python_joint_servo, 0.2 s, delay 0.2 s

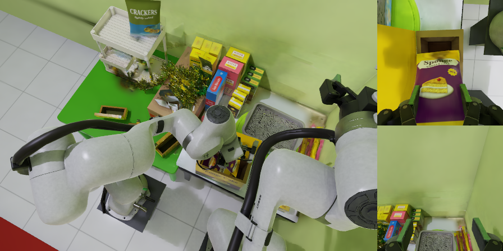R joints 0 -61 -4 -130 0 134 -2, 370 -290 741, 91 0 -42, 0 -100 0, 91. L joints -24 -27 -27 -151 -29 134 57, 255 -101 241, 1 -24 -97, -100 -8 1, 65. Camera -68 -78 1239, 35 17 -92, 43 -90 0
right.servo_j([0.009, -1.071, -0.077, -2.268, -0.004, 2.336, -0.030])
right.gripper.move(0.091)
left.servo_j([-0.420, -0.467, -0.463, -2.640, -0.500, 2.343, 0.996])
left.gripper.move(0.065)

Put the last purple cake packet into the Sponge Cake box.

left.servo_j([-0.421, -0.477, -0.474, -2.663, -0.510, 2.368, 1.006])
